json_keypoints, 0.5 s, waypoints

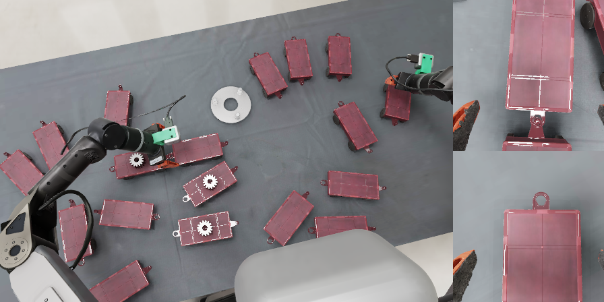R 525 -596 76, 44 -24 -87, -49 -87 0, 98. L 508 174 91, -1 -50 -87, -100 0 1, 98. Camera 214 82 923, 28 -8 -96, -26 -97 0
{"right": {"points": [472.3, -566.9, 180.6, 553.4, -544.1, 76.7, 495.9, -647.1, 76.2]}, "left": {"points": [508.9, 233.9, 194.7, 448.8, 174.4, 91.2, 566.5, 174.1, 89.9]}}

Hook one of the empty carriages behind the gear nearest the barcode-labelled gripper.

{"right": {"points": [472.8, -566.8, 180.6, 553.9, -543.9, 76.6, 495.8, -647.4, 76.2]}, "left": {"points": [509.7, 160.7, 177.6, 448.2, 101.8, 74.4, 566.5, 99.5, 73.0]}}
